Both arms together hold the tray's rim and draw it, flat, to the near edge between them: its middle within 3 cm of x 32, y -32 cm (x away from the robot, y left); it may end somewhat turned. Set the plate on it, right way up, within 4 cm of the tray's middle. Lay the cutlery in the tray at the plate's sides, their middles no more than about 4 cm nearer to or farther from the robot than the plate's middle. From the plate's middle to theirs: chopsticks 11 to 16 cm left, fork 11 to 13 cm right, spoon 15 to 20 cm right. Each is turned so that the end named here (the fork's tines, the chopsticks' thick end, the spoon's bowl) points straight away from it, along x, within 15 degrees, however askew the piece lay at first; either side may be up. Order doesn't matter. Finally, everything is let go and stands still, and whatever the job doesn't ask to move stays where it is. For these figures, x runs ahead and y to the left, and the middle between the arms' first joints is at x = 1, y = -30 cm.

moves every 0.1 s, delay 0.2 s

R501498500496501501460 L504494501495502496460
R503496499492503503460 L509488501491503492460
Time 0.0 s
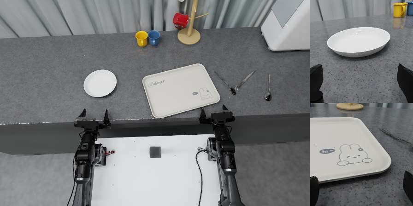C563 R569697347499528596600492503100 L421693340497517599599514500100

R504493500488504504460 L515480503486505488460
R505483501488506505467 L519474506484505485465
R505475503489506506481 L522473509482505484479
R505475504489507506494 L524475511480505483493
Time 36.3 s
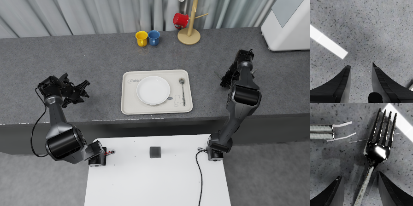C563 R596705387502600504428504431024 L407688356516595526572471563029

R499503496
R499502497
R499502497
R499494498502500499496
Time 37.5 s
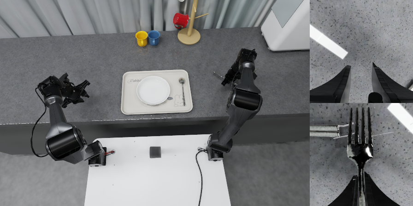C563 R596699386504599510428509432005 L407688356516595526572471563029

R499489502504500499496
R499491502503500499496
R499494502
R499497502
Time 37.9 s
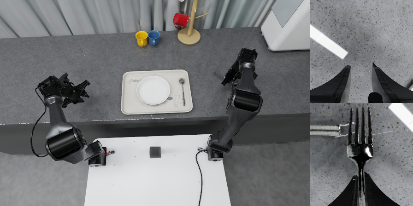C563 R596697386504599512428511432005 L407688356516595526572471563029

R499498501
R499499501
hold
hold
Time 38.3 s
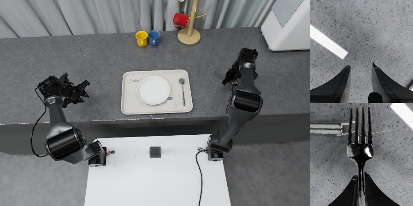C563 R596696386504599513428512432005 L407688356516595526572471563029

hold
R492497500500492499496
R484493499501484499496
R478492498501478498496
R475493497501475498496
R473497496500474498496
R473500496500474498496
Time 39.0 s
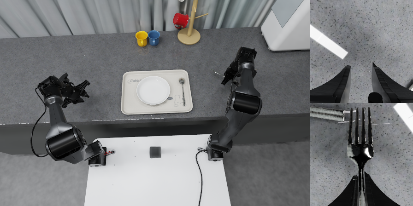C563 R590692386503599516442515420005 L407688356516595526572471563029

R473501496499475498496
R474503496499475498496
R474504497499475498496
R474504496499474498496
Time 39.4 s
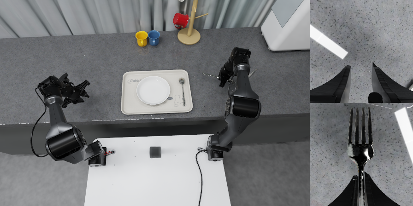C563 R582691385501598518467517407005 L407688356516595526572471563029

R473504497499474498496
R473504497499475498496
R473505496499475498496
R473505496499475498496
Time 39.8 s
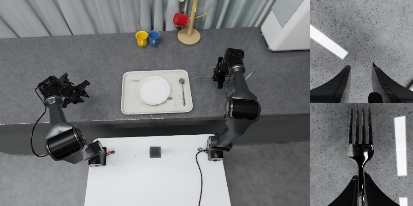C563 R573691384498598518494518402005 L407688356516595526572471563029

R473505496499475497496
R473505497499475497496
R474505496499475497496
R475505496499475497496
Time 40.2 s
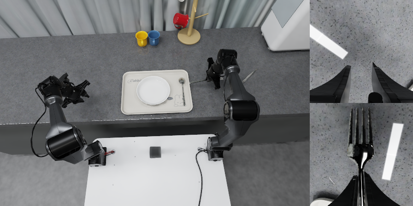C563 R564691383495598517521518404005 L407688356516595526572471563029

R476505496500475497496
R476505496500474496496
R475505497500474496496
R475505497501475496496
